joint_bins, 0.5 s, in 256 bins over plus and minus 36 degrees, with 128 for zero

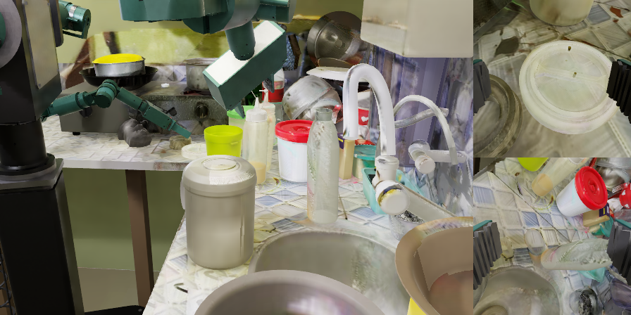R joints 1 28 3 -106 99 43 -57, 459 -221 328, 32 70 -65, 81 16 57, 73. L joints 104 96 -79 -121 31 57 -31, 378 412 80, 82 1 -58, 7 -99 8, 80. Camera 233 -1014 503, 22 91 -35, 97 -23 0

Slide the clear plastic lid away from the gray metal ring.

128 128 128 128 128 128 128 230 87 121 166 131 143 218 100 255
